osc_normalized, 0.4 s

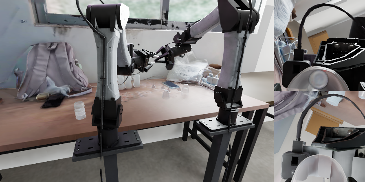R 362 -65 235, 19 93 -33, -90 3 -43, 43. L 362 -44 232, 41 -91 8, -34 -7 94, 61. Camera -369 230 324, 91 -23 -34, -24 -97 0

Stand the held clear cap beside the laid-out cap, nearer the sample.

[-0.055, -0.105, -0.192, -0.285, -0.271, 0.294, 0.35, -0.217, 0.409, 0.124, 0.288, 0.053, 0.075, -0.26]
